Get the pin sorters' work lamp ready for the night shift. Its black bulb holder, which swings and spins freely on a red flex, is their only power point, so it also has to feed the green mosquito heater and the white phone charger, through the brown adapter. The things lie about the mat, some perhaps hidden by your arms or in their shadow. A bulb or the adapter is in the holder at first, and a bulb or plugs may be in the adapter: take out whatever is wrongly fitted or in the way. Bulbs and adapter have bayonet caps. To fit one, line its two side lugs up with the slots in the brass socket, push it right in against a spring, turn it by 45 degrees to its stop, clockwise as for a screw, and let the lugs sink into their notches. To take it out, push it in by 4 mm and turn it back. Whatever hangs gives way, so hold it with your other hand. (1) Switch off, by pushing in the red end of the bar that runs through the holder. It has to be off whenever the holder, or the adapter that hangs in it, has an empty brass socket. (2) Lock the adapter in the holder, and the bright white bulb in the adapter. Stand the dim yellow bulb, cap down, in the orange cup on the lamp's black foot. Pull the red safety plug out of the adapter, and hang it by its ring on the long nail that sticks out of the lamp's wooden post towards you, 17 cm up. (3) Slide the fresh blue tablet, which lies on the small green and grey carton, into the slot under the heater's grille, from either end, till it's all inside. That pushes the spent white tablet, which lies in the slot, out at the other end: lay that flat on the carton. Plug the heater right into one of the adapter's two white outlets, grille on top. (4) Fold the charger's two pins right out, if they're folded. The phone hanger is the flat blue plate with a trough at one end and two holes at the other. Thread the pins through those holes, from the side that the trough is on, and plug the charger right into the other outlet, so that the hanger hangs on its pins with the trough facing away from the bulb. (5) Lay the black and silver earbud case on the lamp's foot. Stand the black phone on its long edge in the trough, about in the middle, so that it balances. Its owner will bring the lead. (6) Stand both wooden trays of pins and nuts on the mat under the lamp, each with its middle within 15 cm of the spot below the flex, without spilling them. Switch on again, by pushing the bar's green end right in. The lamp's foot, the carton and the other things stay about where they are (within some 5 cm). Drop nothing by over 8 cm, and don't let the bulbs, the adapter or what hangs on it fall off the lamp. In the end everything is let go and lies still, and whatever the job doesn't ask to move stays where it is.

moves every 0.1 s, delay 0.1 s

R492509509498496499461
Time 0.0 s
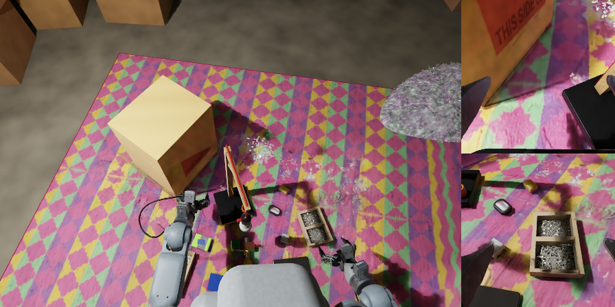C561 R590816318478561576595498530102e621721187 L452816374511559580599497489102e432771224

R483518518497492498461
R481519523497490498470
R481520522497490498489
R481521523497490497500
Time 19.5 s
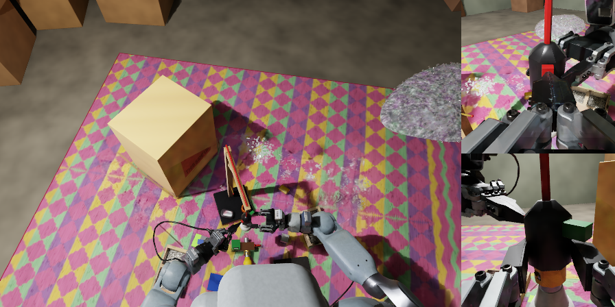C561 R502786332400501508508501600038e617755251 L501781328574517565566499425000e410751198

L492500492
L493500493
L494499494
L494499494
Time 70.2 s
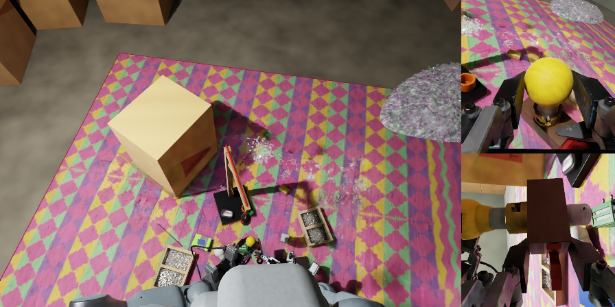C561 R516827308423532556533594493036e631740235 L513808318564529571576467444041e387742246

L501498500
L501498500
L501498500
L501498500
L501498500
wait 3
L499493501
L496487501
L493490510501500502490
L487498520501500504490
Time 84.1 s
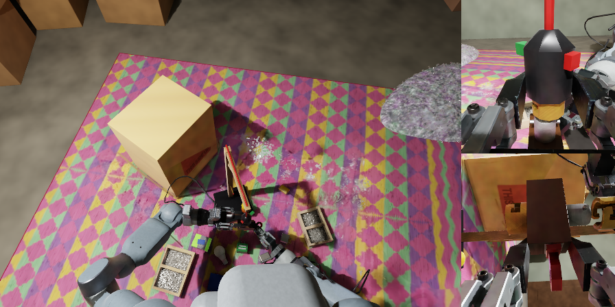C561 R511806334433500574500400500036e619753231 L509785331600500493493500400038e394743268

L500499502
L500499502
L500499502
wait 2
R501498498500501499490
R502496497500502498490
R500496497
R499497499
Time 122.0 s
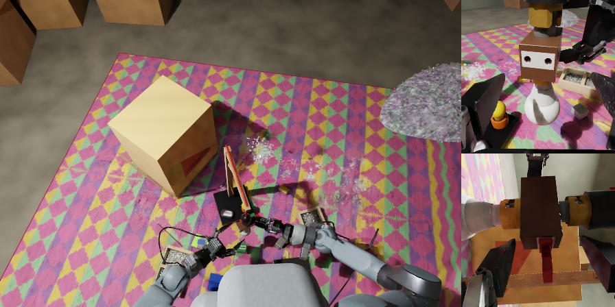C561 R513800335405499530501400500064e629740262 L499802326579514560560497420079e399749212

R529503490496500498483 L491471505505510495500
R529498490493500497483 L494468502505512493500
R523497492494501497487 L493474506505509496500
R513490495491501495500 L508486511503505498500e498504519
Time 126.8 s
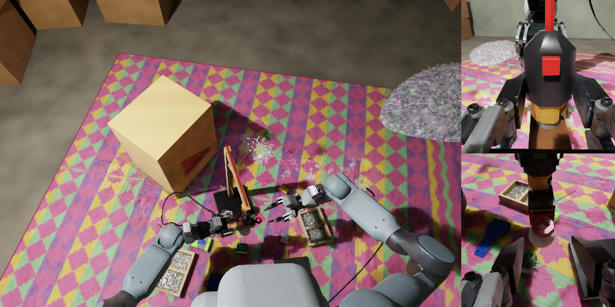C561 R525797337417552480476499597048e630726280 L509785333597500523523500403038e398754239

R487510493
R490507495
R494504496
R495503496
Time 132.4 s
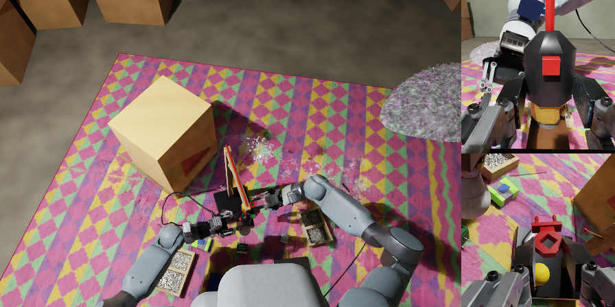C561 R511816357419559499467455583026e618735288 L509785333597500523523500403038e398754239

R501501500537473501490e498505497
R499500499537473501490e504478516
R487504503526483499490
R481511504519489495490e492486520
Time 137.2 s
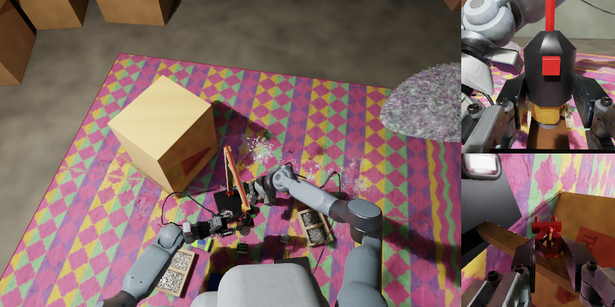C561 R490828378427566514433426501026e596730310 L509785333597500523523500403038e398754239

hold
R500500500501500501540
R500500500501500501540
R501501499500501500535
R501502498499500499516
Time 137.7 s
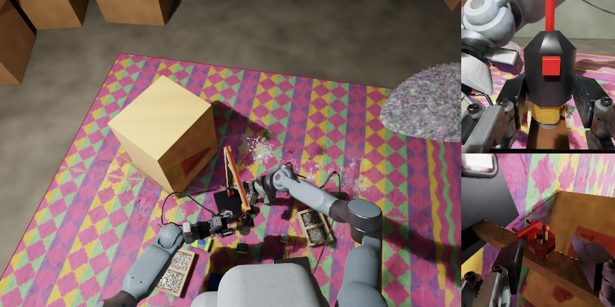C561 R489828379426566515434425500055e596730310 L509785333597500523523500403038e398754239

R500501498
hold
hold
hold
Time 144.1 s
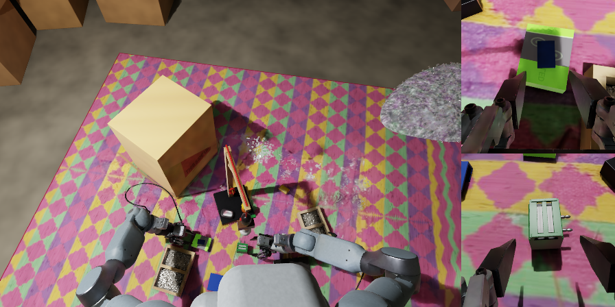C561 R510857319430571508512500599064e620743277 L445855329564577491486500401040e395746263

L505506499
L509511498
L511512498
L505508498
L504506498
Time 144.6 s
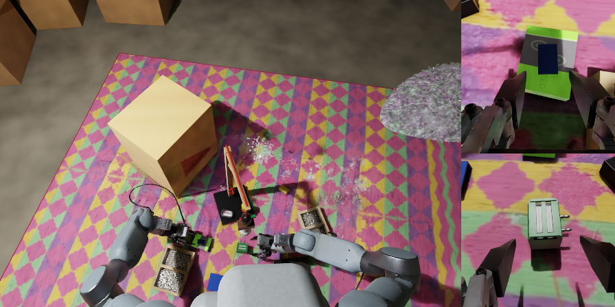C561 R510857319431572508512500599064e620743277 L448858329563577491486500401040e397747264

L504506498
L506507498
L505507498
L505507498
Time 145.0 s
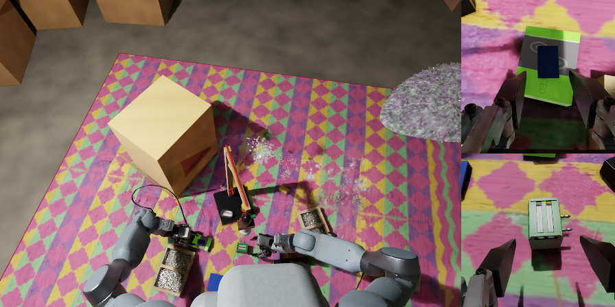C561 R511857319431572508512500599064e620743277 L450861329563577491486500401040e398748264

L505507498
L503505498
L501503498
hold
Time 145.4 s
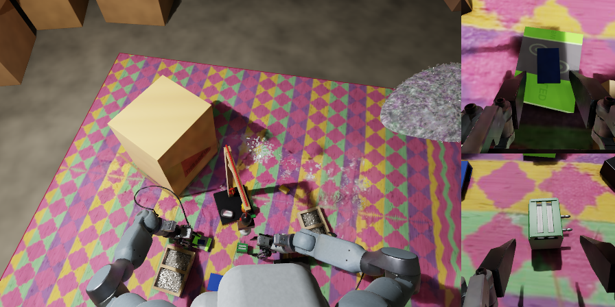C561 R510857319431572508512500599064e620743277 L452863328563577491486500401040e399750265

L501501499500500499460
L501500499500500499460
L500500499500500500472
L500500500500500500480
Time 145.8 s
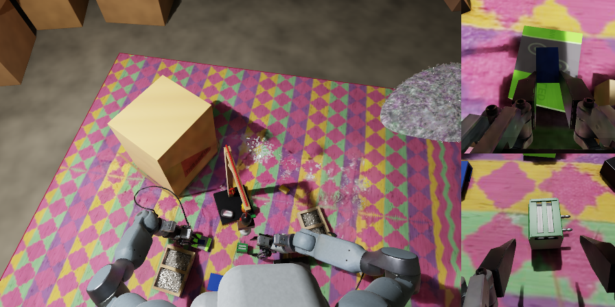C561 R510857319431571508512500599064e620743277 L452863328564576491486500401020e399750265

L500500500500500500480
L499500500500500500480
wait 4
L512486498
L523473496
L534480495501500499490
L539495494
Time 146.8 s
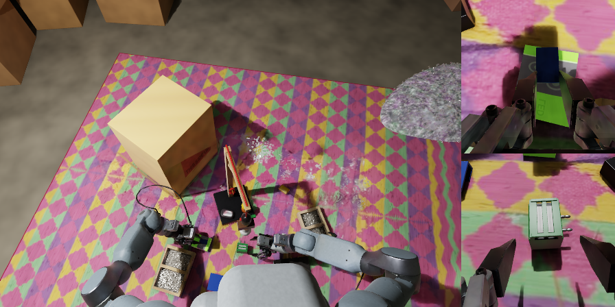C561 R510857319431571508512501599064e620743277 L457857328563577491487499401020e397748262

L539504491
L540504491500499499490
L536504493
L531504492e505504501
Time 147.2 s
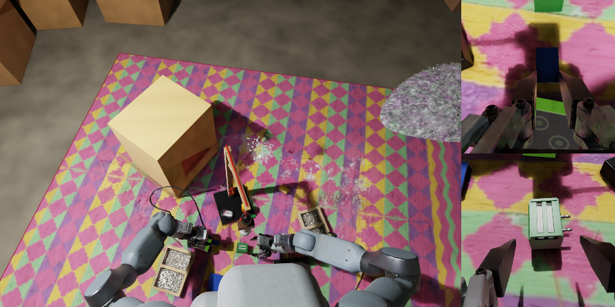C561 R510857319431571508512501599064e620743277 L471858325564577492488500401020e399751260

L525502494e503502503
L519501496
L517500499
L514500499
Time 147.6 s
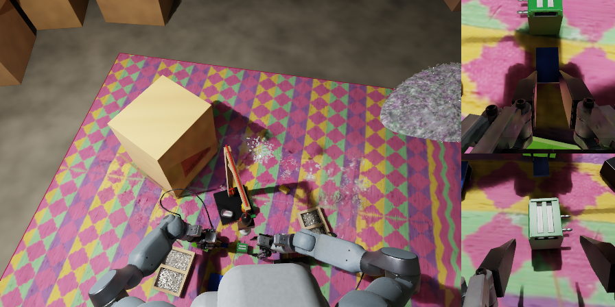C561 R510857319431571508512501599064e620743277 L480859323564577492488500401020e401752261

L511500499
L509500499
L509500498
L509500498
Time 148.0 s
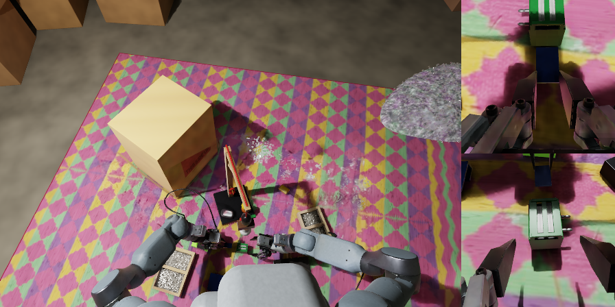C561 R510857319431571508512501599064e620743277 L484859323564577492488500401021e402753261

L509501497
L507501497
L504501498
L502500499
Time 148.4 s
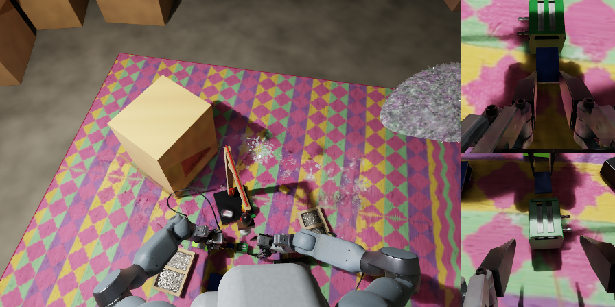C561 R510857319431571508512501599064e620743277 L487859322564576492488500401021e403754261

hold
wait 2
R495505501
R490509501
R490510500
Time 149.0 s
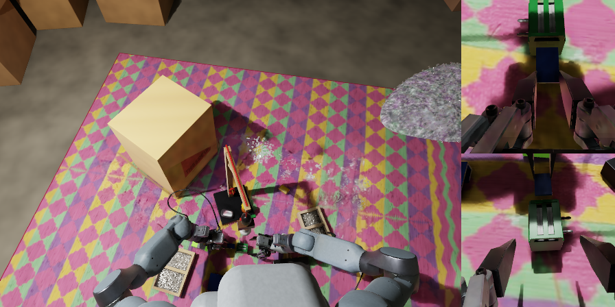C561 R509858319430571508512501599064e619743277 L487859322564576492488500401021e403754261

R497507500
R498507500
R497507500
R495507500
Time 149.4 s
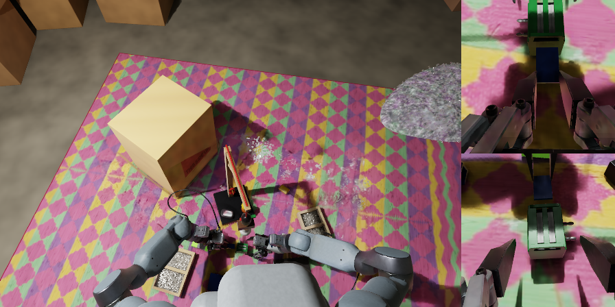C561 R506860319430571508512501599064e616746278 L487859322564576492488500401021e403754261

R497507500
R497507500
R497507499
R499505500
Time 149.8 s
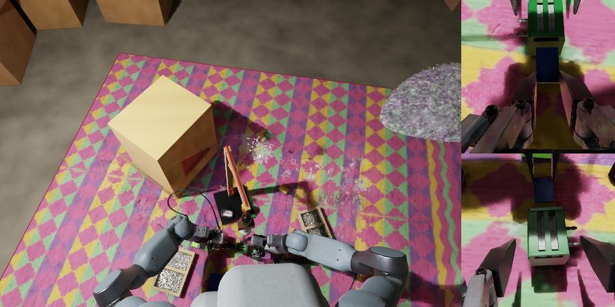C561 R504862320430571508512501599064e614747278 L487859322564576492488500401021e403754261

R501503500
R502502500
R501502500500500500460
R501502500500500500460
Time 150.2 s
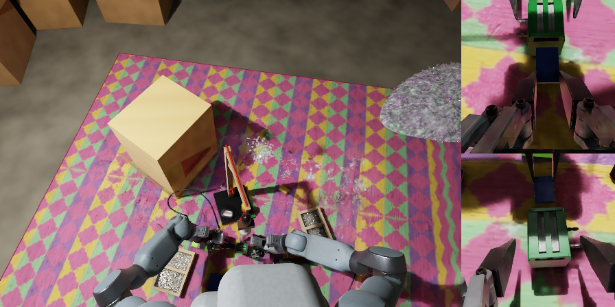C561 R503863320430571508512501599059e613748278 L487859322564576492488500401021e403754261

R501501499500500500460
R501501499500500500461
R501501499500500500461
R501501500500500500461
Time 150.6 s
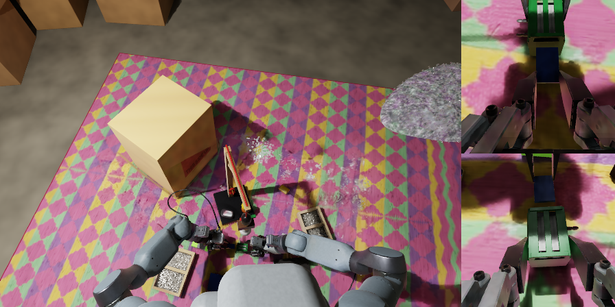C561 R503863320430571508512501599040e613748278 L487859322564576492488500401021e403754261

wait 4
L503500500
L505501499500499500490
L505500499
L503500499
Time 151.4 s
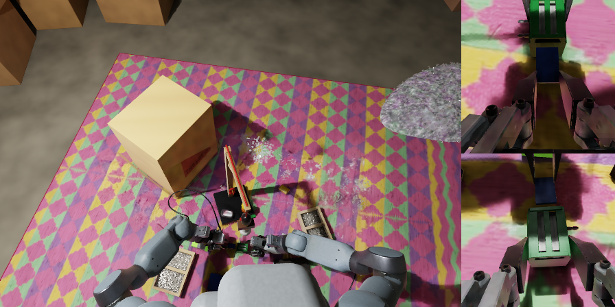C561 R503863320430571508512501599040e613748278 L488860322564577493489500401021e403754261

hold
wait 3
L504500500
L506500500
L508500500
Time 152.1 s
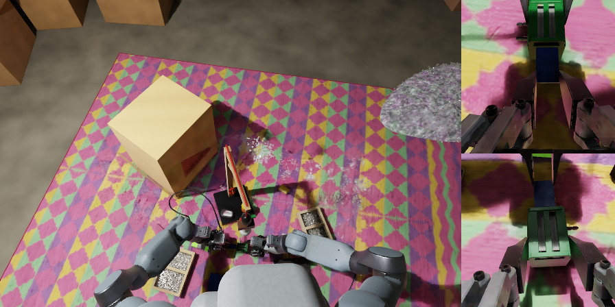C561 R503863320430571508512501599040e613748278 L489860322564576493489500401021e403754261

L508499499
L508499499
L508499499
L507500499
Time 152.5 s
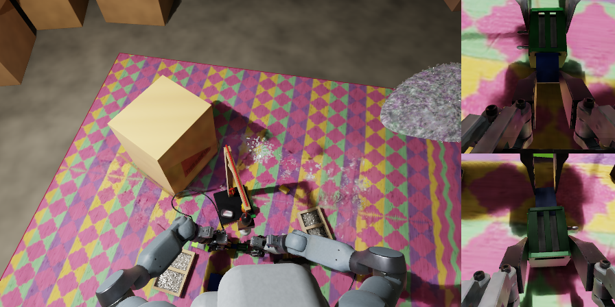C561 R503863320430571508512501599040e613748278 L492860322564577493489500401021e404755261

L508499499
L508499498
L508499499
L505499499
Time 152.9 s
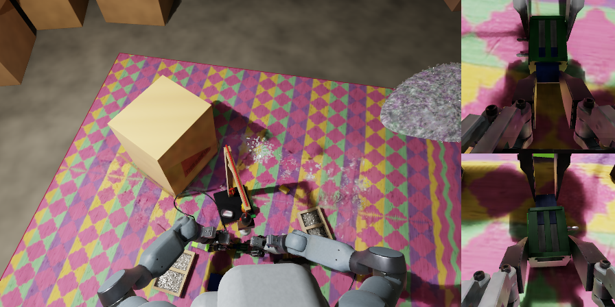C561 R503863320430571508512501599040e613748278 L494859322564577493489500401021e405756261

L503499499
hold
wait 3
L501499499500500500514
L501499500500500500508
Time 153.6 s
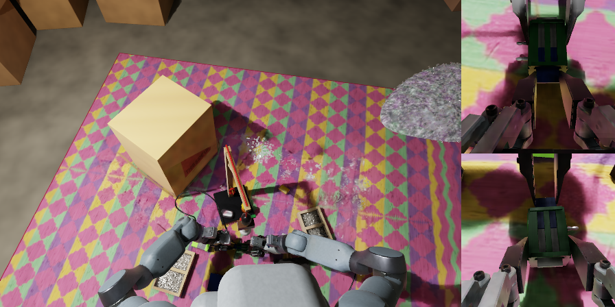C561 R503863320430571508512501599040e613748278 L495859321564577493489500401021e406756261

L500500500500500500506
L498501500
L498501500
L498501500
L498502500
L498502500
L495503501
L493504501
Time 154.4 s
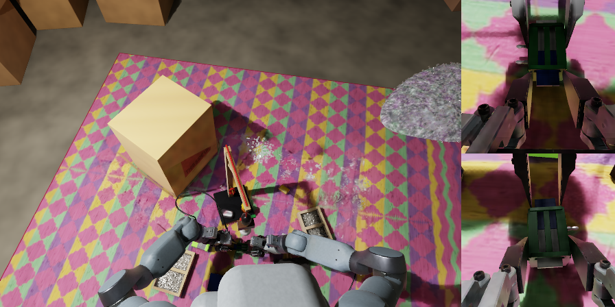C561 R503863320430571508512501599040e613748278 L496859321564576493489500401028e405756261

L491504501
L490504501
L489504502
L491503502
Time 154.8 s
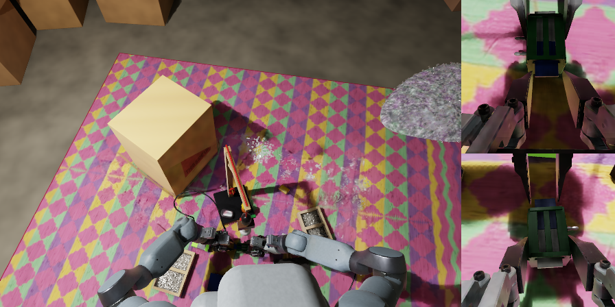C561 R503863320430571508512501599040e613748278 L493860321564576493489500401028e405756261

L494502502
L496501502
L497500502
L497500502
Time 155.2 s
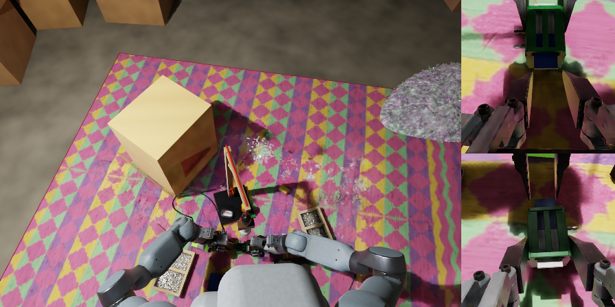C561 R503863320430571508512501599040e613748278 L492861321564576493489500401028e405756261

L497500502
L497500502
L497500502
L498500501
hold
L500500500500500500472
L500500500500500500472
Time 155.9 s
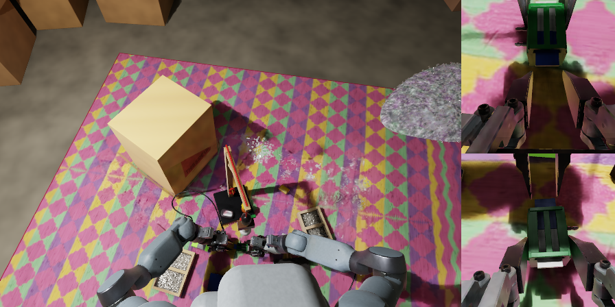C561 R503863320430571508512501599040e613748278 L491861322564577493489500401023e405755261

L500500500500500500483
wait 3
L504500500
L508500499
L512500499
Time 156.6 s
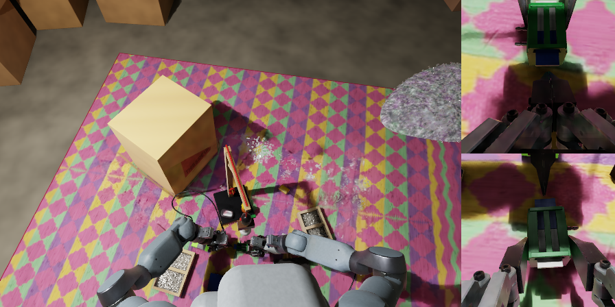C561 R503863320430571508512501599040e613748278 L492861322564577493489500401000e405756261

L514500498
L513500498
L513500498
L509501498
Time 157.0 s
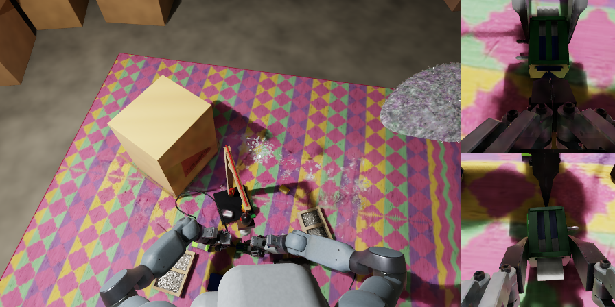C561 R503863320430571508512501599040e613748278 L496861322564577493489500401000e406756262

L505501498
L503500498
L503500498
L497498499
L493496499
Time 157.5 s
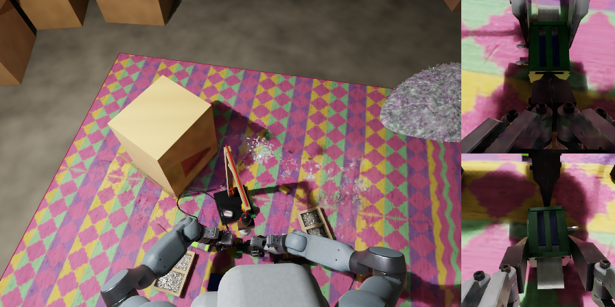C561 R503863320430571508512501599040e613748278 L497861321564577493489500401000e407757262

L490496500
L494498500
L496498500
L495497500
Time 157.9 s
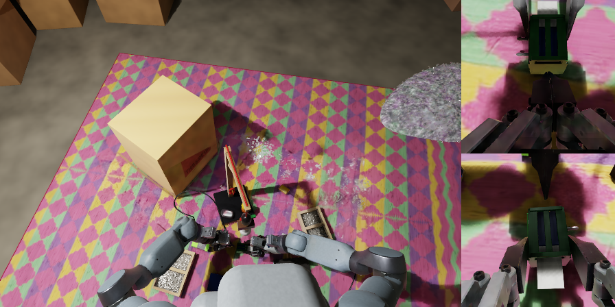C561 R503863320430571508512501599040e613748278 L494860322564577493489500401000e405755261

L493497500
L493497500
L494497500
L496498500
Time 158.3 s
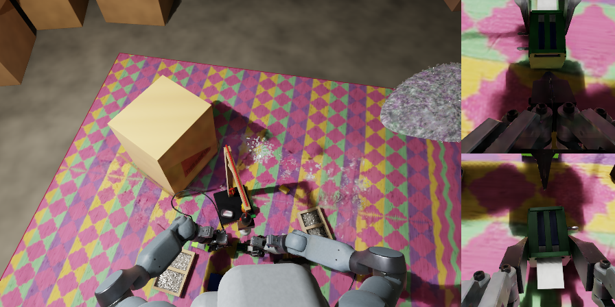C561 R503863320430571508512501599040e613748278 L491858322564577493489500401000e404755261

hold
hold
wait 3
R500500500500500500514 L500500500500500500540
R500500500500500500511 L500500500500500500540
